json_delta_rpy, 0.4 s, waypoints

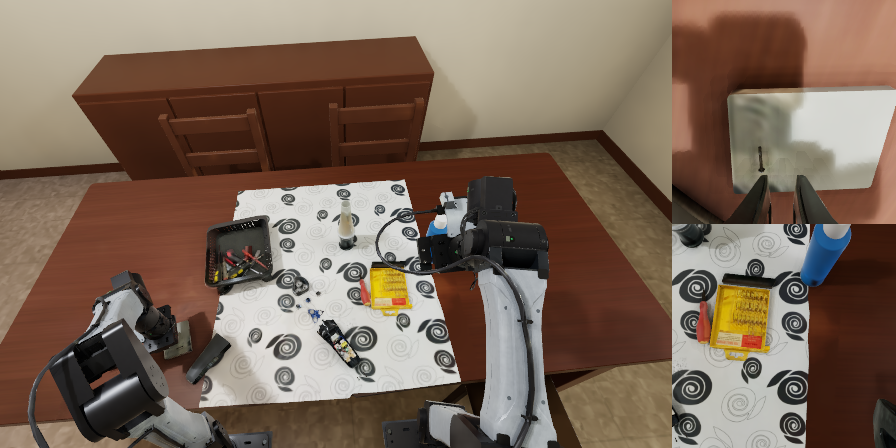R 276 -266 326, 51 0 -86, 3 -100 2, 97. L 255 385 47, 4 2 -100, 95 32 4, 14. Camera -66 -39 876, 62 -2 -78, -7 -100 -3

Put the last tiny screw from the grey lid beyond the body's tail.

{"right": {"position": {"x": 0.2, "y": 0.1, "z": 0.0}, "grip": 1.00}, "left": {"position": {"x": -7.5, "y": -8.0, "z": -25.3}, "rotation": {"roll": -1.9, "pitch": 3.2, "yaw": -0.1}, "grip": 0.15}}
